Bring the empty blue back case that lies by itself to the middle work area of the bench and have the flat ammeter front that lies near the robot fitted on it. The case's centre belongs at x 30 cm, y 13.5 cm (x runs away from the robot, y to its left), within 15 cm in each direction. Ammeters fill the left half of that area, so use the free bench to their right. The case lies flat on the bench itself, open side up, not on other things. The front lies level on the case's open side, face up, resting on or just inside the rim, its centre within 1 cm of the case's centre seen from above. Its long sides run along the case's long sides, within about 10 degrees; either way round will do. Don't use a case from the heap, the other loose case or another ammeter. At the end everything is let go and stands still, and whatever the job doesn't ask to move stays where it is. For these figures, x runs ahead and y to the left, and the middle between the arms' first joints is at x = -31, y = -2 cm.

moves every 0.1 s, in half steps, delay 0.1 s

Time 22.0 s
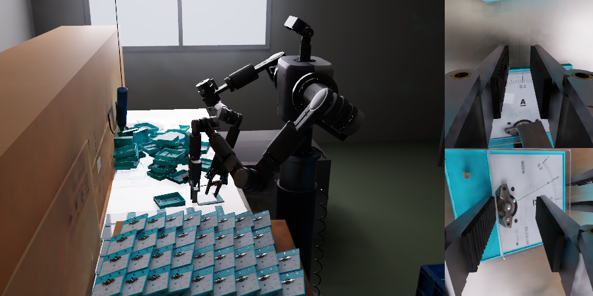C520 R487711686466589471412459478034e488634786 L469714678494599511470488595018e521658611

R498478500 L504478502
R496484500 L502484504
R496494498e496488496 L500496504
Re496490496
R496498500 L504500502
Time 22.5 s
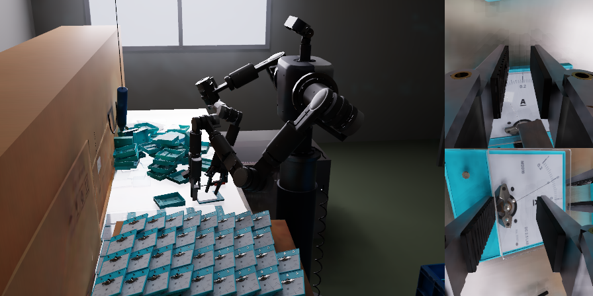C520 R487709686466590472412459478034e487632786 L469711678494599511470488595018e520657611

L504500502
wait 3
R490492499 L494492501
R484484498500500502500 L484484498500498498500
R462474496500496502500 L466474494500494500500
R446466494500492500500 L451466492500492500500
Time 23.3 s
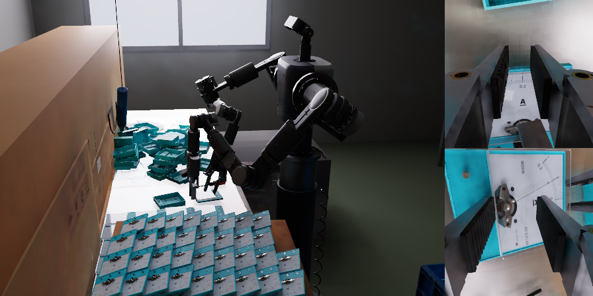C520 R485707685466589471412459476035e486630786 L467709678495599511469488594018e518655611

R436462495500494500500 L443462489500492500500
R432460492500494502500 L439460489500492500500
R432460492500494502500 L439458489500492500500e462440496
R432460494500494502500 L439456491500490502500e460436493
R432460494498494502500 L437458485500490502500
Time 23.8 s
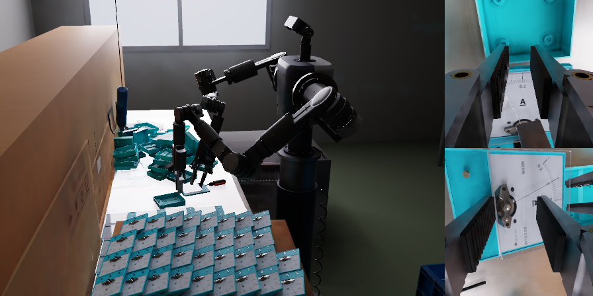C520 R470698683468590469414459469035e483623790 L452700675495599510462489592018e511643613

R434462492498494500500 L441460487500492500500
R446468494 L453468491500494500500
R458474495500498500500 L462472494500494502500e478450495
R478486497 L482484498e487468492
R490494499 L493492495
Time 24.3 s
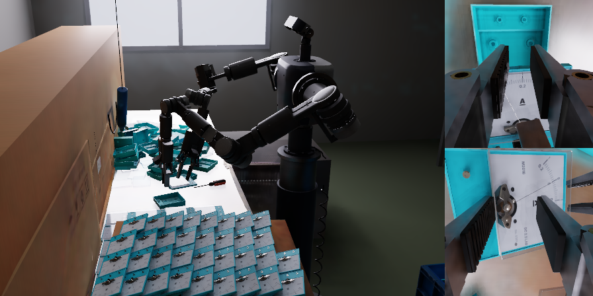C520 R457690682470590467416459464035e482618791 L440692672493599510456488589018e504631613

hold
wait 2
R491506495 L494508497
R485514490 L487518494
R483518488 L487520490
R483518488 L487520490
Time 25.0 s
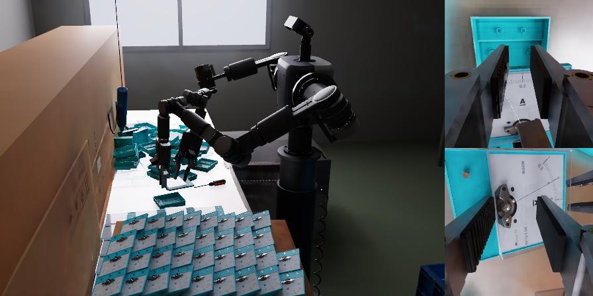C520 R454692681470590467416459465035e482618790 L437694671493599510456488589018e504629612

R483518488 L485520490
R483518488 L485520490e494486497
R491512491 L493512495500502498500e494486497
R491512491 L489512493
R483516490 L487518492
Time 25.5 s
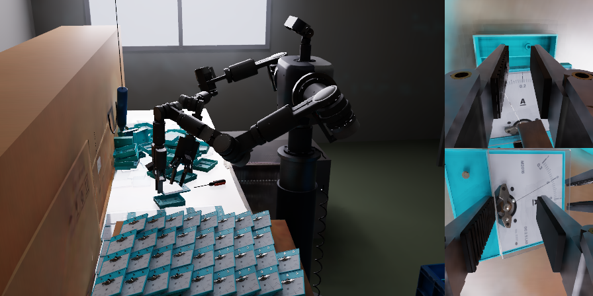C520 R451696678470590467416459465035e483620787 L434698668493599510456488589018e503628612

R483518488500502500500 L487520492
R485518488 L487518492
R487516488 L489516493
R487514490 L489516493
R487512490 L491514495
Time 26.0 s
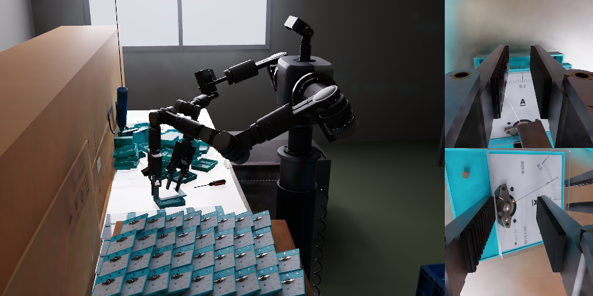C520 R446701675470590467416459465035e484622784 L429703666493599510457488589018e503626613

R493506493 L496508498
R498508498 L500510502
R500512500 L502514504
R500510500 L504510502
R500506498 L502508502
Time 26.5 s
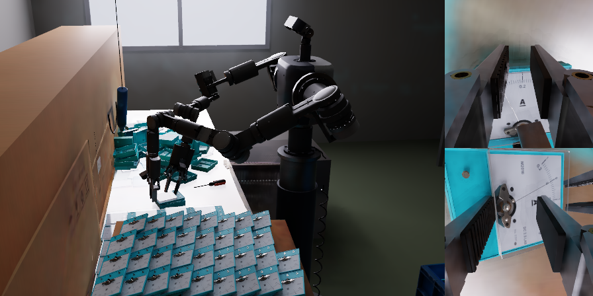C520 R445703674470590467416459465035e485624782 L428706665493599510457488589018e503626614

R498506500 L502508502
R500506500 L502506502
R502504500 L500504502
R506504503 L496500500
R508504503 L494498499
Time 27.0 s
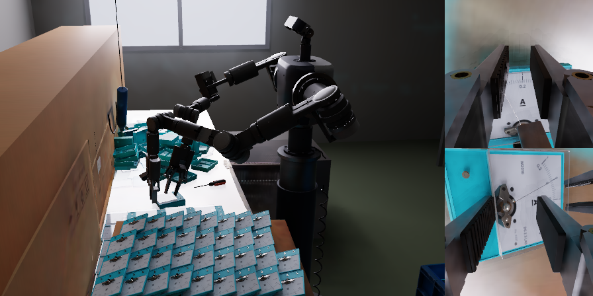C520 R445705675469589467416459465035e485624782 L428707665494599510457488589018e503626615

R507504505 L494498499
R509486505 L492484497
R513472508 L490468497
R508480503 L492476499
R500494500 L496492500
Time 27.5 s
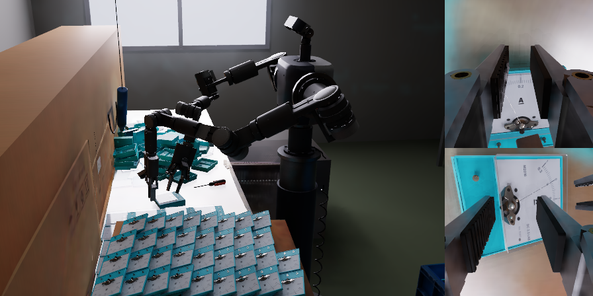C520 R448702675469589467416458466035e484623784 L426704664494599510456488589018e502623616

hold
hold
R509464505500502500539 L500464502500502500540
R519428510500502500539 L498428500500502500540
R517412508500498502529 L492414499500500502540
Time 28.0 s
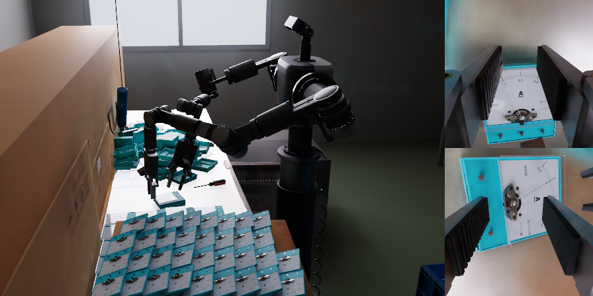C520 R449699676469590468415459466044e484622785 L427701664495599510457489589029e501621616

R517412508500498502511 L492412499500500502526
R507448505 L494448501500500502515
R498484500 L494484501502500502506
hold
hold
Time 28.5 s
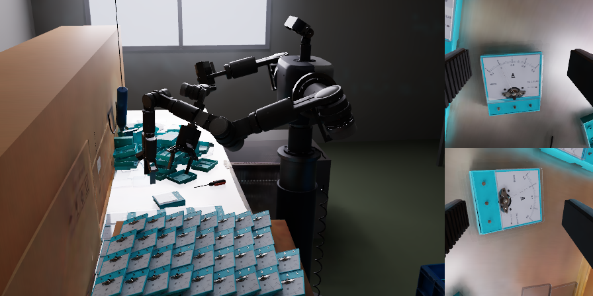C520 R452683677469589467416458466072e481614787 L425685665494599510458488590073e500614615

hold
hold
hold
hold
hold
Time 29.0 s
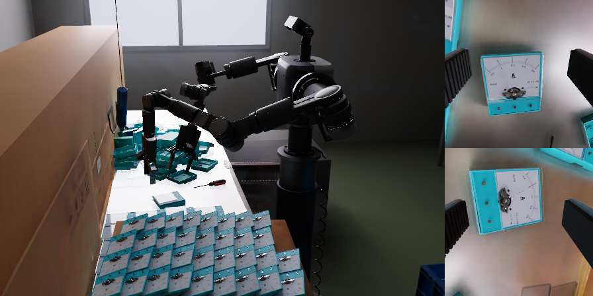C520 R452683677469589467416458466072e481614787 L425685664494599510458488590073e500614615

hold
hold
hold
hold
hold
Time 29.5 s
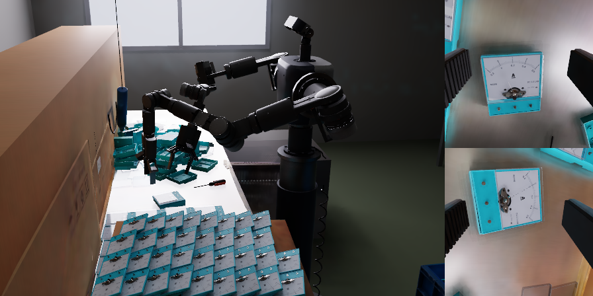C520 R452683677469589467416458466072e481614787 L425685664494599511458488590073e500614615

hold
hold
hold
hold
hold
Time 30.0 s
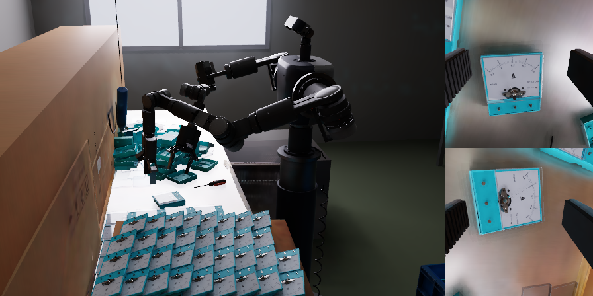C520 R452683677469589467416458466072e481614787 L425685664494599511458488590073e500614615

done
